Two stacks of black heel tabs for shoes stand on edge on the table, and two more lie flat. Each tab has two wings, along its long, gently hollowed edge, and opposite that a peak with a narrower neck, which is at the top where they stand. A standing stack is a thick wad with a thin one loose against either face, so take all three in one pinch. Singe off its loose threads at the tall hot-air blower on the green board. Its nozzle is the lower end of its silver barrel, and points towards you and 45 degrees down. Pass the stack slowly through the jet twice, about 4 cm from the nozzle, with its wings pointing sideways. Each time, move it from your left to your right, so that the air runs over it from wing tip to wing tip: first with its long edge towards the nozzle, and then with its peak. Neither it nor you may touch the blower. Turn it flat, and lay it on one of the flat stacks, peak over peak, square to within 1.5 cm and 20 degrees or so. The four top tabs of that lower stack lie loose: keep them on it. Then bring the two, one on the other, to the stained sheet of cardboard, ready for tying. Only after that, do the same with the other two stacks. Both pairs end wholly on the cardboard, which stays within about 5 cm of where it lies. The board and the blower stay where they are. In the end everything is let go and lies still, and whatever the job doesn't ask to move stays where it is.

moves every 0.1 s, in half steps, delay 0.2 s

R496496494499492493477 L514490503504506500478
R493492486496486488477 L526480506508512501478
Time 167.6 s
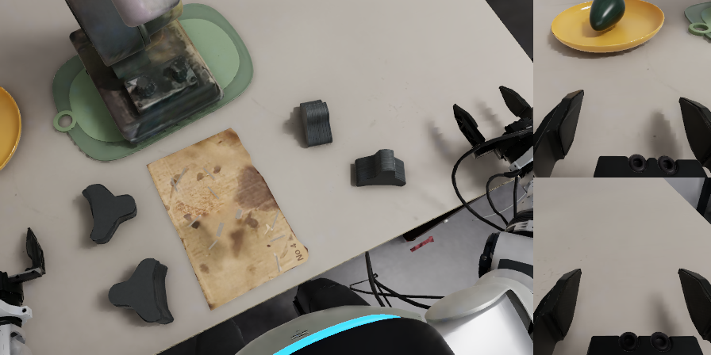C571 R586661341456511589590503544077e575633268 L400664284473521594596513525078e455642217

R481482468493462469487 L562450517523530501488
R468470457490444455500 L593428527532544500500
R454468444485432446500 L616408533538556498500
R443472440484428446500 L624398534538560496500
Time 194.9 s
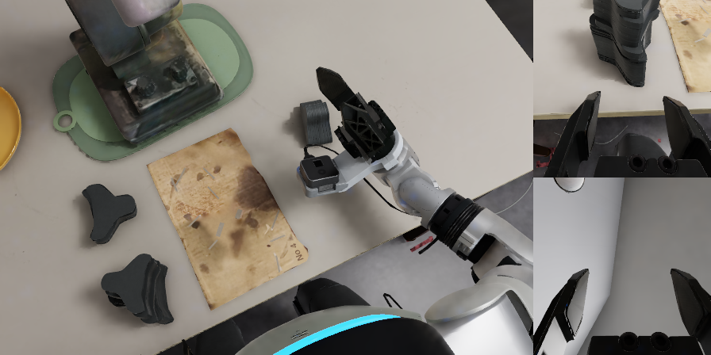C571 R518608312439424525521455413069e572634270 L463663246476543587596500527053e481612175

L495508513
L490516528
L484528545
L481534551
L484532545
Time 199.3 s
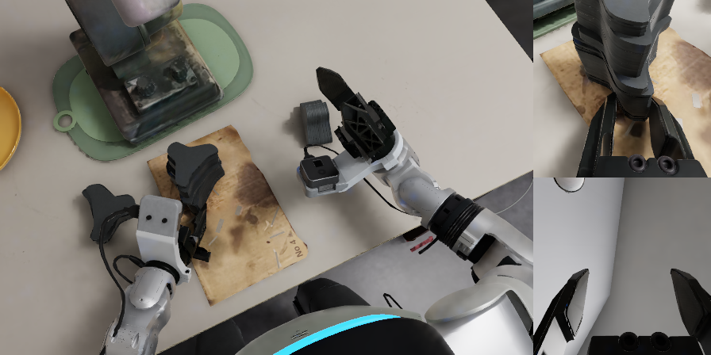C571 R518608312439424525521455413069e572634270 L471669300529544585595498469026e455642215

L499498502
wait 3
L500498500500502500522
L502498501500502500522
L502498501501502498517
hold
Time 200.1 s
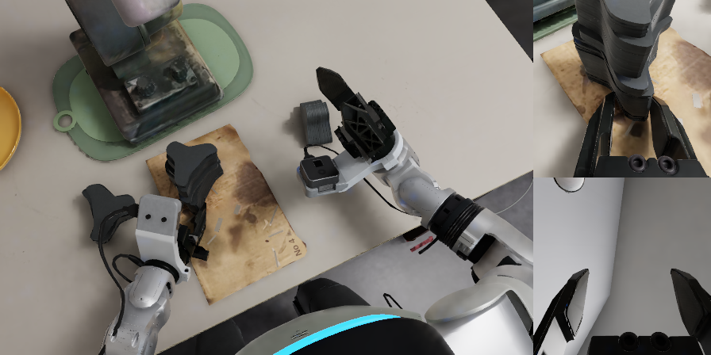C571 R518608312439424525521455413069e572634270 L471669300528544585595499469043e455642216

hold
hold
hold
L495490485500500500512
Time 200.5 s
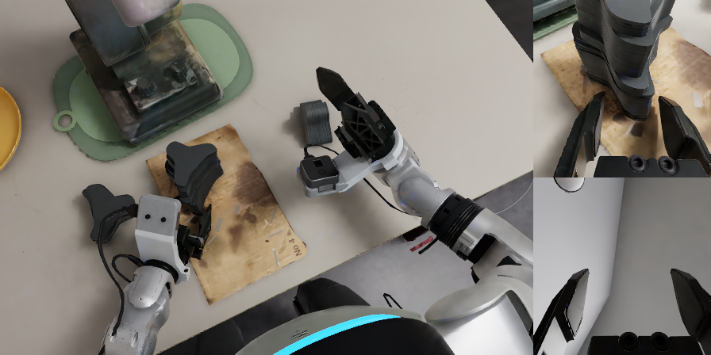C571 R518608312439424525521455413069e572634270 L471669300529544585595498469045e455641215

L491484470500500500512
R503500503496498500490 L490474455500500500510
R503500508493496501490 L492472451
R513502527466486508494 L495470465
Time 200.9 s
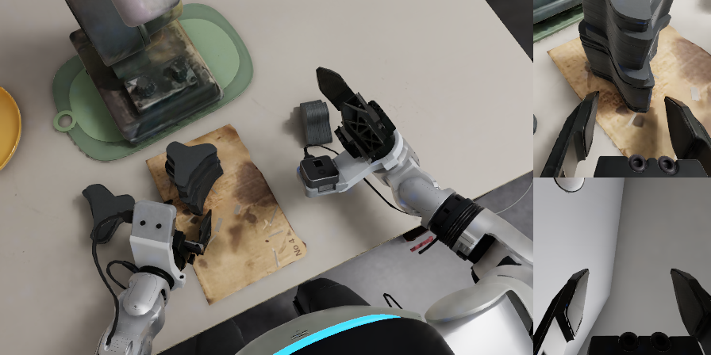C571 R518608312439424525522455414066e573634270 L469667296529544585595499469058e453639212

R520504545443476511500 L495476481503502499500
R528508559422468522500 L496476490503506499500
R530510564412466529500 L493478491501508498500
R530514562409468538500 L494470493503512497500
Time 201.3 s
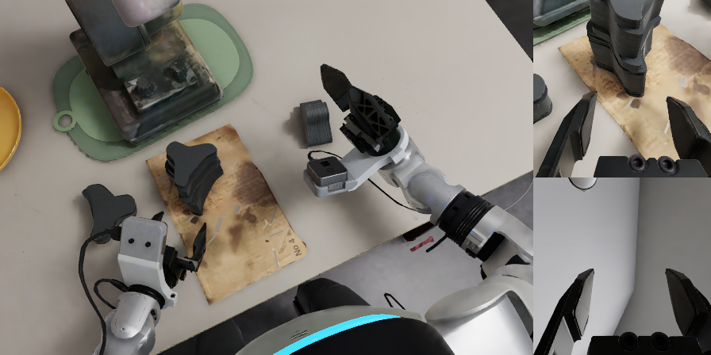C571 R522609320439430538533434432060e575631270 L468662291529543585595500467060e451636207

R530516558409470542500 L493470495504514495500
R526520552409476547500 L491464501504518495500
R526522547408480549500 L490464502504520495500
R521528539410488551500 L487460505506522496500
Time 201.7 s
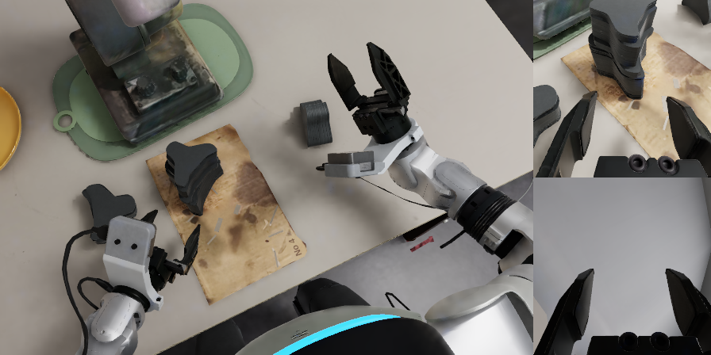C571 R527613332445446564557420482060e578628269 L467657291538541583591499459060e448632207

R519532534410494551500 L487458505509524495500
R514540523410502551500 L486454507511526494500
R509548515410508550500 L486452507513528495500
R501560498408514544500 L486448507515530495500
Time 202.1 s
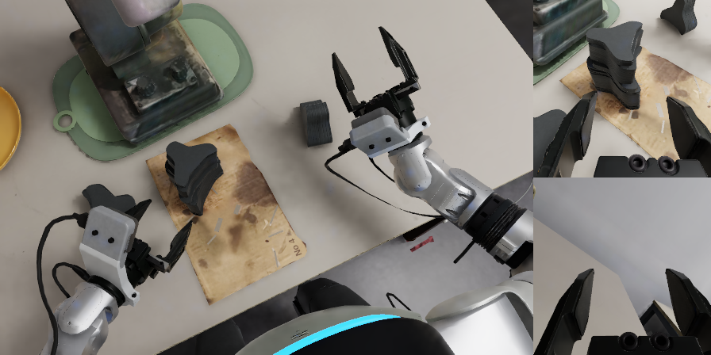C571 R532621340455472585579444523060e580628267 L466649293552536578583499445060e445629209

R493570486406518539500 L487446505517530496500
R483586463403524529500 L488444502518528494500
R476596447401528520500e459532526 L492442499519528495500
R471596429410522504500 L494446493519524495500
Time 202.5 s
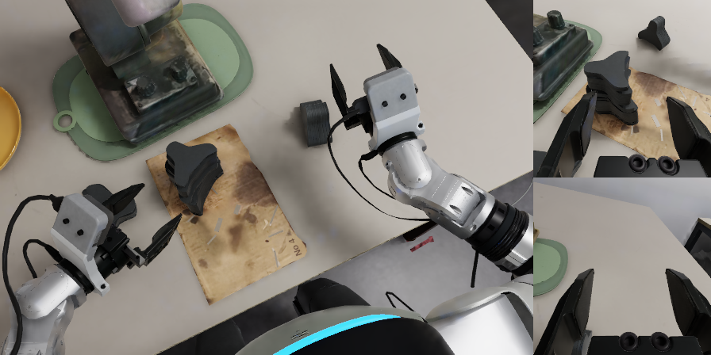C571 R532634338469513594593484533060e578629267 L465640294567527569571503430060e442627212

R469594422417516492500 L496452490519518497500
R479570435440510488500 L496466490514512497500
R484554450457504489500 L496472494510506498500
R497530475480502492500 L494484498505502498500
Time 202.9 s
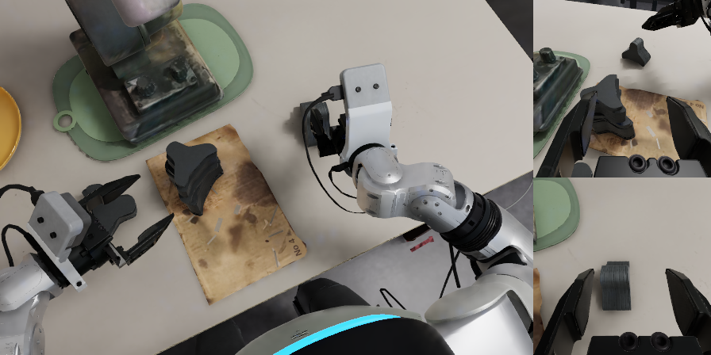C571 R526649326479556580597500525060e571633272 L466632293577518561561509421060e441626215

R496514488491500496500 L496490500
R499506497 L495492502
L493494501
L493494501
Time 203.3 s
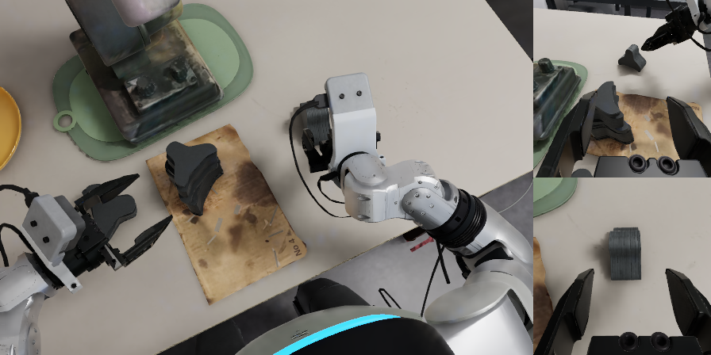C571 R526653323482564575597499524060e569635273 L466631293578517560560510420060e441626215

L493494501
L495496502
hold
hold
